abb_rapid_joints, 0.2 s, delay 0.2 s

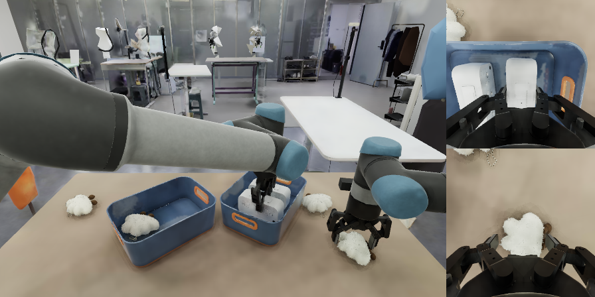R joints -193 -80 132 -142 -90 -3, 437 -376 29, -1 0 -100, -18 -98 0, 84. L joints -235 -45 66 -111 -90 68, 547 -143 79, 0 0 -100, -84 55 0, 43. Camera -64 -27 554, 90 1 -43, 1 -100 0
T_ROB_R: MoveAbsJ [-193.0,-79.7,131.6,-141.7,-90.1,-2.9], vmax, fine, tool0;
T_ROB_R: g_MoveTo 84.4;
T_ROB_L: MoveAbsJ [-235.2,-44.9,66.1,-111.4,-89.8,67.7], vmax, fine, tool0;
T_ROB_L: g_MoveTo 43.4;

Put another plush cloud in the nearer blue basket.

T_ROB_R: MoveAbsJ [-193.0,-79.8,131.6,-141.6,-90.1,-2.9], vmax, fine, tool0;
T_ROB_R: g_MoveTo 55.0;
T_ROB_L: MoveAbsJ [-235.1,-45.0,66.7,-111.8,-89.9,67.9], vmax, fine, tool0;
T_ROB_L: g_MoveTo 62.1;
